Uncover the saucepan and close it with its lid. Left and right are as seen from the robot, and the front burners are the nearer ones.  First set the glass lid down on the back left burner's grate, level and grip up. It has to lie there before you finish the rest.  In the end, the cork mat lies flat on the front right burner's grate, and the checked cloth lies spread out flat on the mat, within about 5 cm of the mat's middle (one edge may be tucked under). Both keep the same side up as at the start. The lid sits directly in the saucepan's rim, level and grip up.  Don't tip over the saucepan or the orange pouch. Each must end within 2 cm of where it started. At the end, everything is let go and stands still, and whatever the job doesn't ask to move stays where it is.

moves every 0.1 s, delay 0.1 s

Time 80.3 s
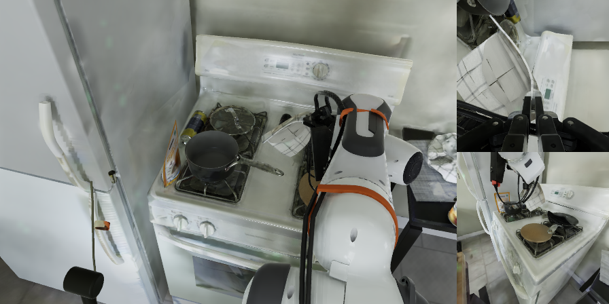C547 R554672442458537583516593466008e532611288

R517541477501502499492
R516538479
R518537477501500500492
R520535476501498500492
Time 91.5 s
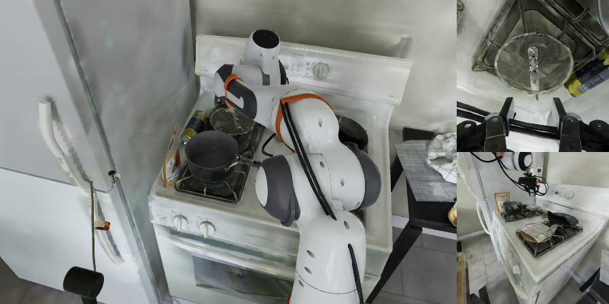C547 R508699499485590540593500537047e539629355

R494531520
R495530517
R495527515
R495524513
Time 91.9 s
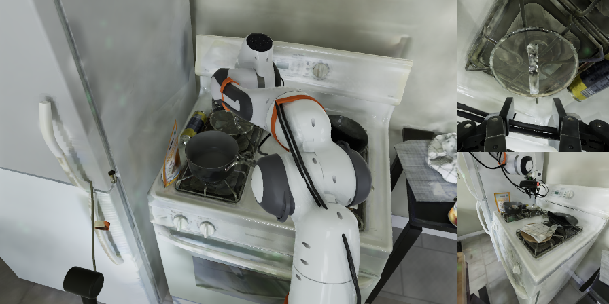C547 R507704502485591540593499537047e538633359

R495522512
R495522512
R495522511
R495522511
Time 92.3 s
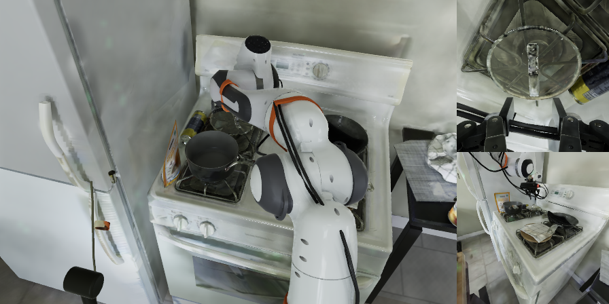C547 R506707504485591539593499537047e538635362

R496520510
R497517509
R497515508
R497514508
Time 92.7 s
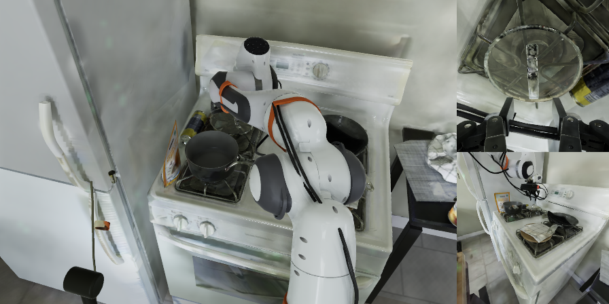C547 R506709505485591539593499537047e538637363

R497513507
R498509505
R499504504
R500500502
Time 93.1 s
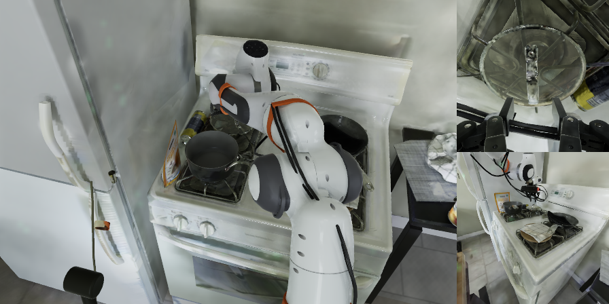C547 R505713506485591538593500537047e537639365

R500497501
R500497499
R500499499
R501500498
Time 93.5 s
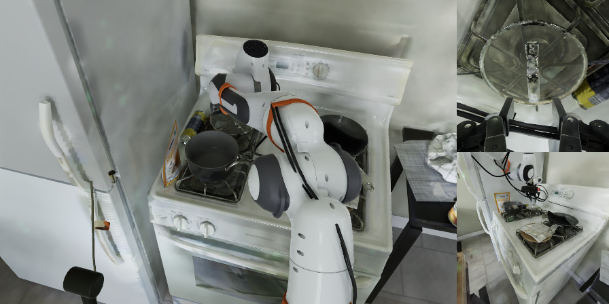C547 R505712507485591539593500537047e537639365

R501500498
R501500498
R501500498
R501500498
R501500498
R499508501500499500495
R498515504500499500495
R497520506
R496522508
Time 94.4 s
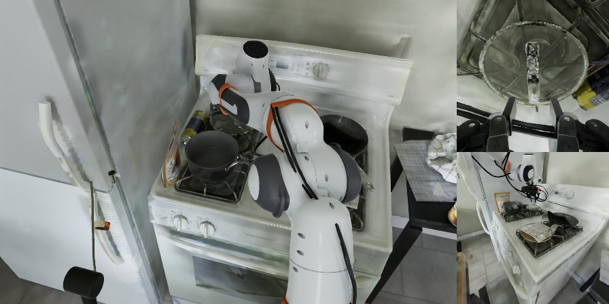C547 R505714507485591538593500537042e537640366

R496519508
R497515509
R497511509
R497509510
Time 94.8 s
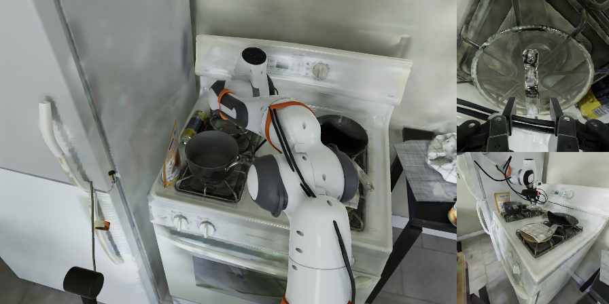C547 R505719508485591538593500538042e537642367

R497509510
R497509510
R498507509
R498505509
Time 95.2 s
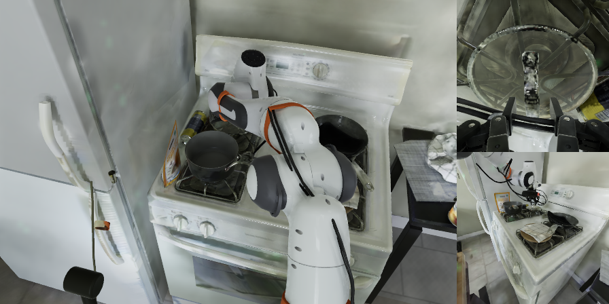C547 R504722509485591538593500538042e537644368

R498502508
R498501507
R499501506
R499501506
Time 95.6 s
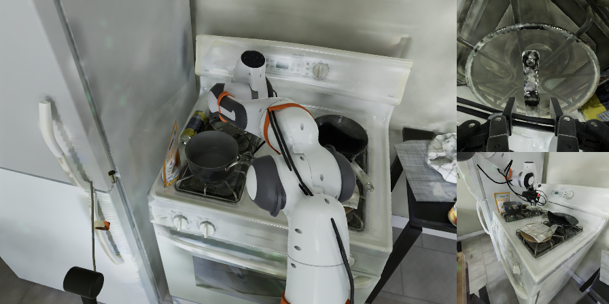C547 R504722509485591538593500538042e537645369

R499502505
R499502504
R499501502
hold
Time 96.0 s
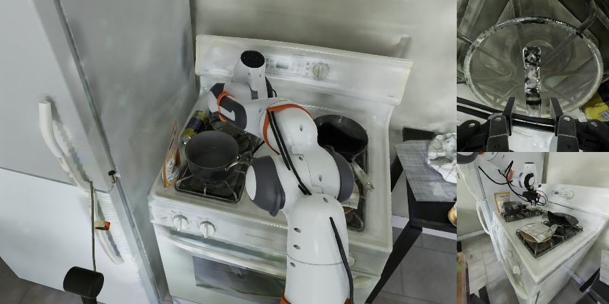C547 R504723511485591539593500538042e536646370

hold
R501499498
R501500497
R501500497
R501500497
R501500497
R501500497
R501500497
R500500497499500500460
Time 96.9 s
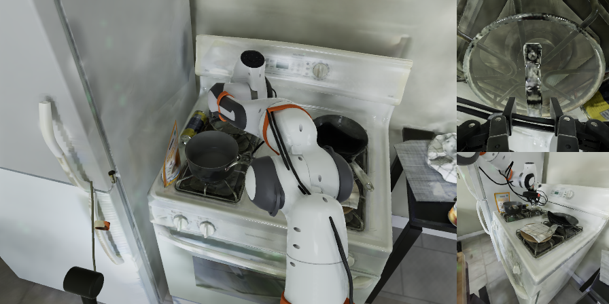C547 R504722511485591539593499538042e536646370

R500500497499500500460
R500499498499500500461
R500499498500500500470
R500498499500500500480
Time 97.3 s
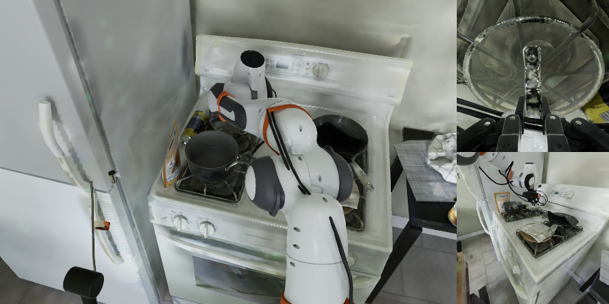C547 R504723511485591538593500538017e536646370

R500498499500500500483
R500498499500500500483
R500498499500500500483
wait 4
R500474499
R500450500
R499428499
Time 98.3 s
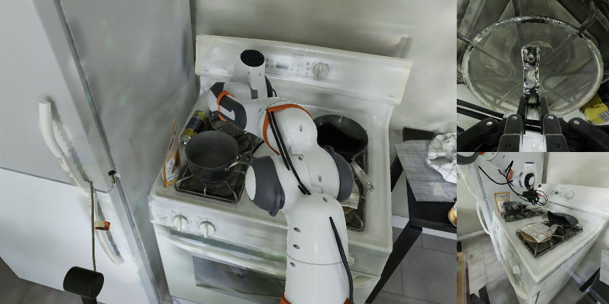C547 R504721510485591538592500538017e536645369

R498415499
R491424483
R484438467
R479464456
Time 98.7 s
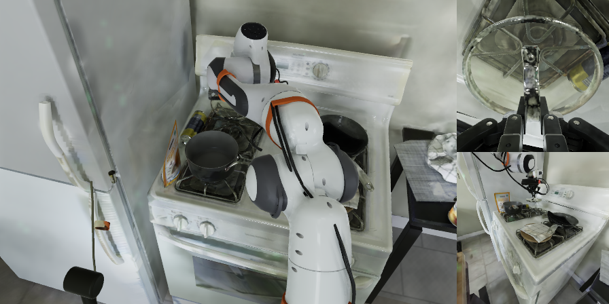C547 R504696507486591539592498539017e536637363

R479484449500502503490
R480497446499503503490
R485502458501503503490
R486501459502503503490
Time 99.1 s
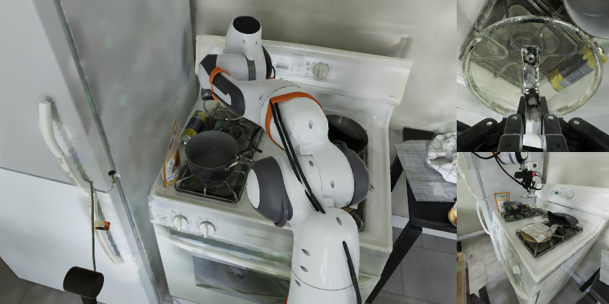C547 R498692493487592536591498540017e536627353

R485500459503503504490
R483498455503503504490
R484496463503503504490
R483495462503503504490
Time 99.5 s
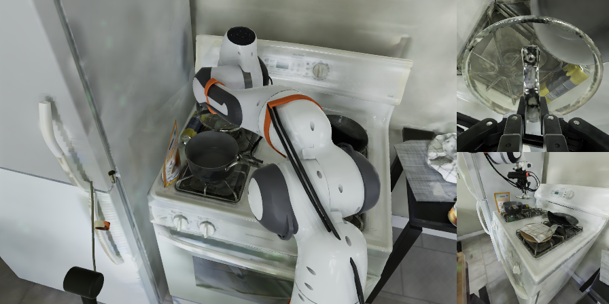C547 R496693481487593535591497541017e536621343

R482495461504503505490
R481495460504503505490
R483495466504503505490
R485498471504503504490
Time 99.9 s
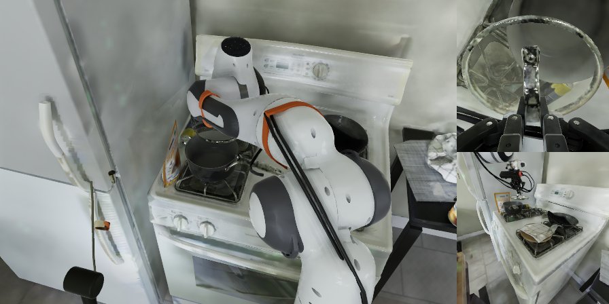C547 R492693469487593535591498541017e536616334

R486500477504504504490
R487502482504503504490
R487502487504503505490
R487500491504503505490
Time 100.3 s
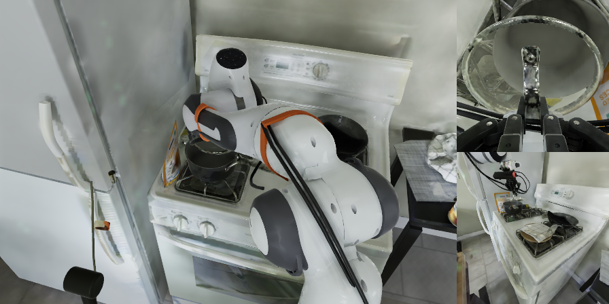C547 R491696461487593535591497540017e535613327

R488498494504503505490
R488496496504503505490
R487495498504503505490
R487495498504503505490
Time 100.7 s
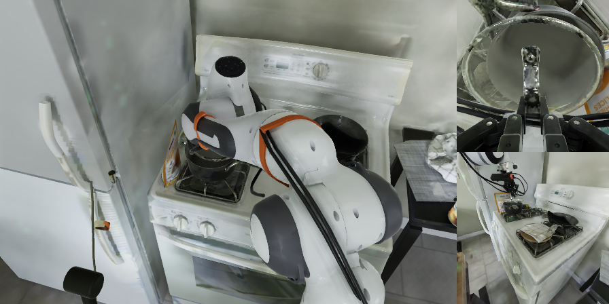C547 R490698458487593535592498540017e535612325

R486495499504503505490
R487494501505503505490
R488492503505502505490
R488491505504502505490
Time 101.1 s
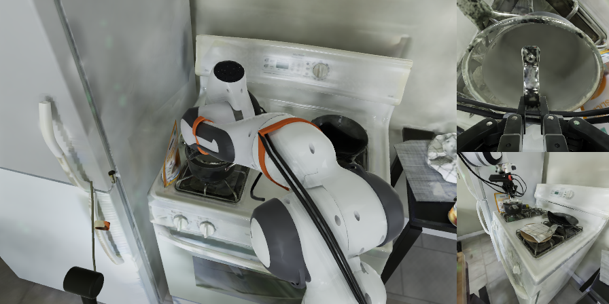C547 R490699455487593535592497540017e535612323

R489490507504502505490
R489489508504502505490
R489490508504502505490
R490491506503502504490
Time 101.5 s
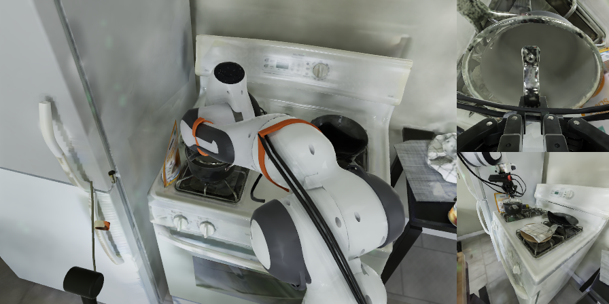C547 R488698456486592537592499539017e535612323

R493494504502502502490
R496497503
R499499502
R501500502
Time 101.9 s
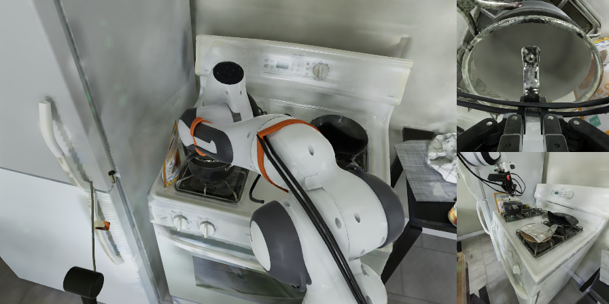C547 R487697456484591538593500538017e535612322

R501500502
R501500502
R501500502
R501500502
R501500502
R501500502
R501500502
R501500502
R501506502
R501511501
R501514501
R501513501
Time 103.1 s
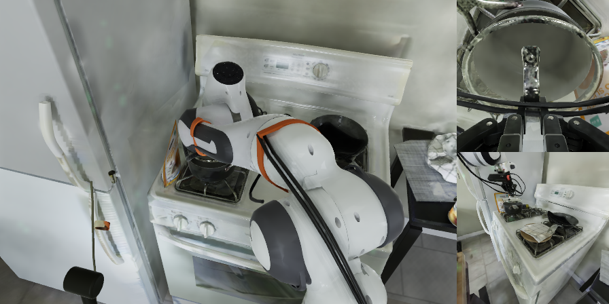C547 R487698457485591538593500538017e535612323

R501513501
R501513500
R501514499
R501515498
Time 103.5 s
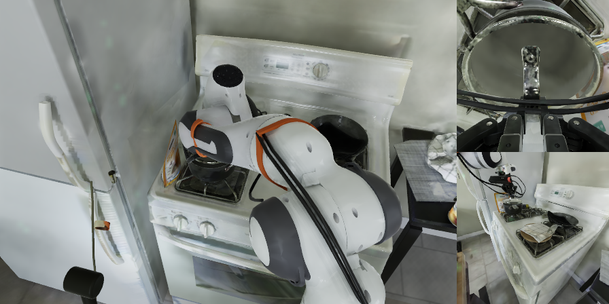C547 R487700457484591538593500538017e535612325

R501514498
R501511498
R501508498
R501505498
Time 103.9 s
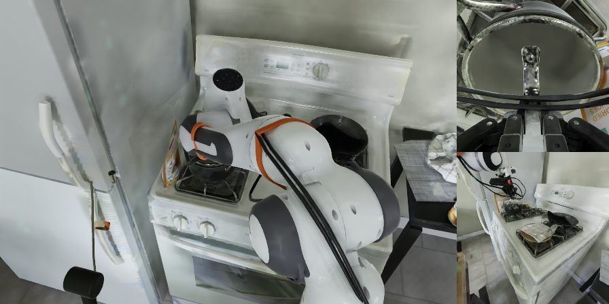C547 R487703457485591538593500538017e535613325

R501504498
R501504498
R501503498
R501501498
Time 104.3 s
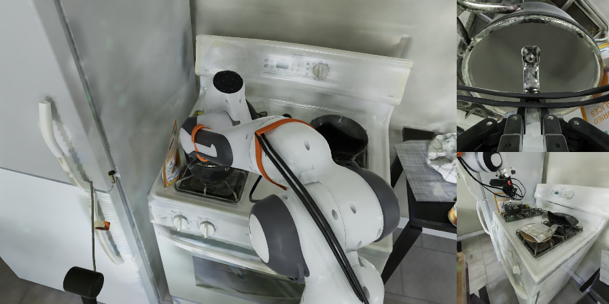C547 R487704457485591538593500538017e535613326

hold
hold
hold
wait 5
R500500499500500500528
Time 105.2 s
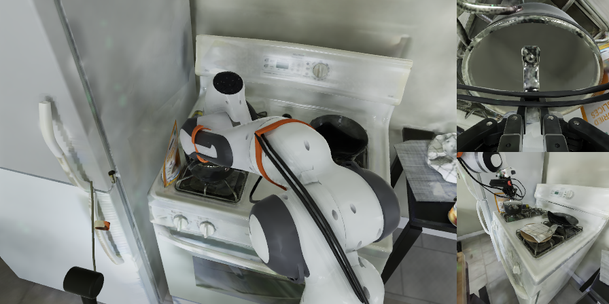C547 R487704457485591539593500538017e535613325

R500500499500500500528
R500500500500500500527
R500501499500500500519
R500504499499500500510
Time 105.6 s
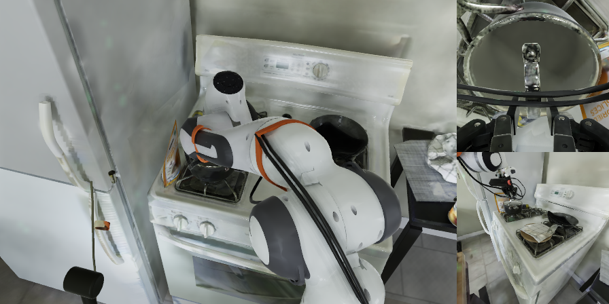C547 R487703457485591539593499537043e535612325

R500505499
R499504500
R499502500
R499501501
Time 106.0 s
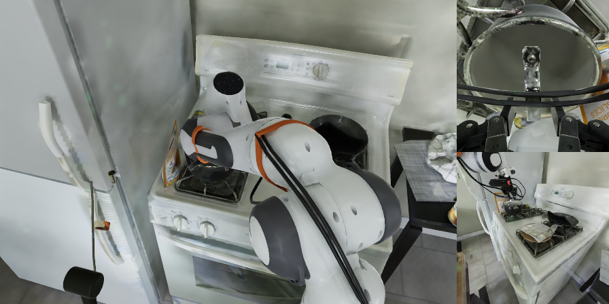C547 R487704457485591539593499537045e535612324

R499501501
R499501501
R499501501
R499501501
R502483493500499500508
R505465486500499500508
R514450477500499500516
R522442469499499500510
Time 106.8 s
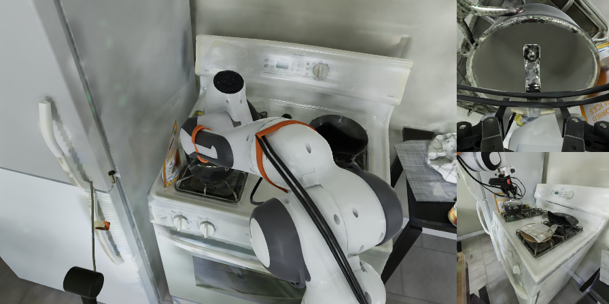C547 R488699456485591540593499537055e535612321

R532448466499498500515
R538460465499498500508
R537474467499498500507
R539483468498497500508
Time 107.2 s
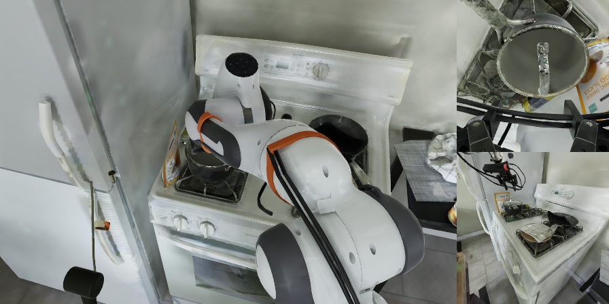C547 R496685450485590540593500535071e537610310

R538486469498497500509
R536487471499497500509
R526490477499497500500
R521491478499497500508
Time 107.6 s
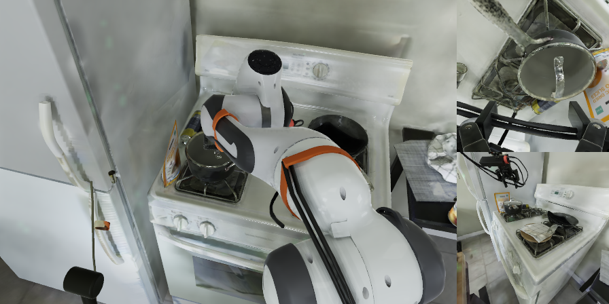C547 R507681444485591540594500535080e539609302

R517492480499496500508
R517492482499496500506
R516493484499496500500
R514493485499497500500
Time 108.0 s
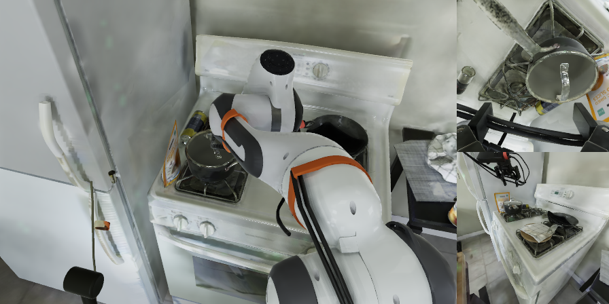C547 R512678440485591539594500535088e540609297

R511494486499497500500
R510495487499497500500
R509495487500497500500
R510495487500497500500
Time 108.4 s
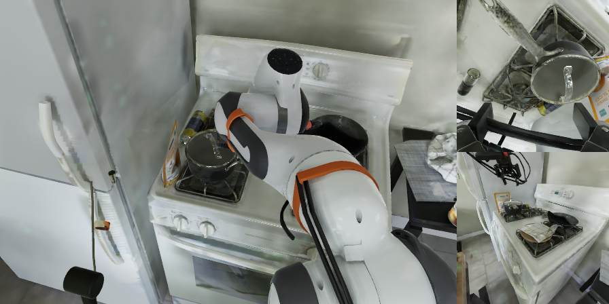C547 R515677439485591539594500535088e540609295

R508496488500496500500
R506496489499496500500
R504497491499496500500
R502498492499497500500
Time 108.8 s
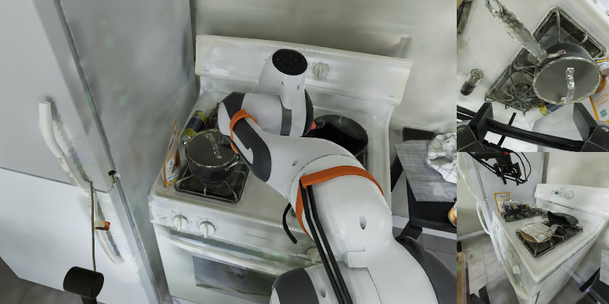C547 R517677438486591540594499535088e540609293

R501498493499497500500
R501498493499497500500
R501498494
R501498496
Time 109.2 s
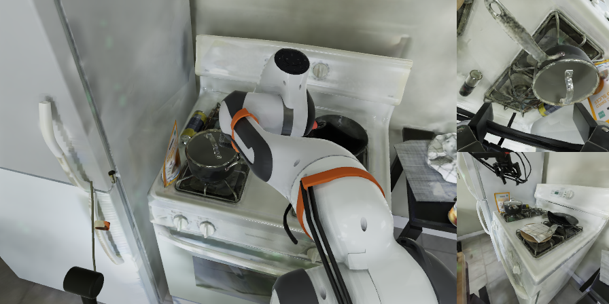C547 R517676437485591539593500537088e540609293

R500499497
hold
hold
hold
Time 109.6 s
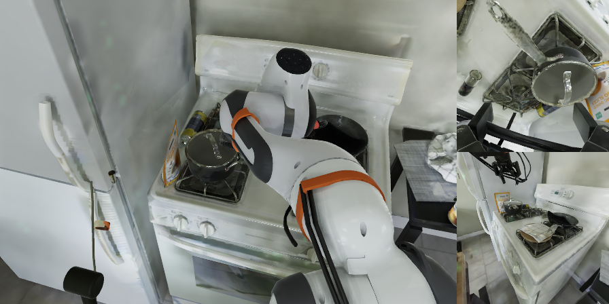C547 R517676436484591538592500538088e540609292

hold
hold
hold
hold
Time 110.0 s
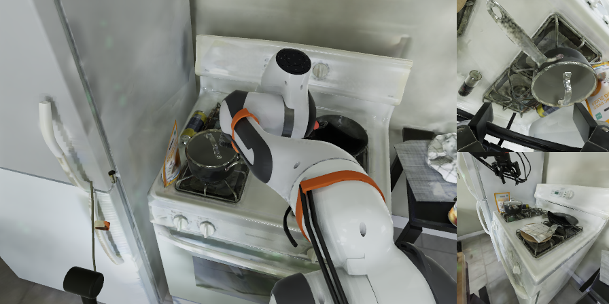C547 R517676435485591538592500538088e540610291

hold
hold
hold
hold
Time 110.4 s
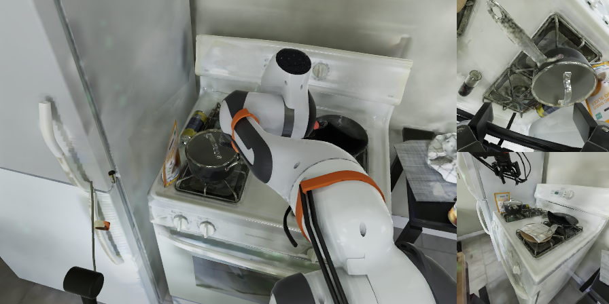C547 R517676435485591538592500538088e540610291

hold
hold
hold
hold
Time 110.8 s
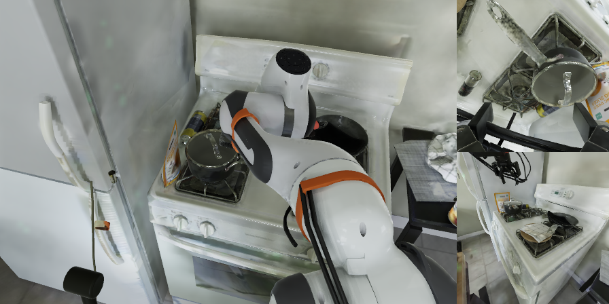C547 R517676435485591538592500538088e540610291

done
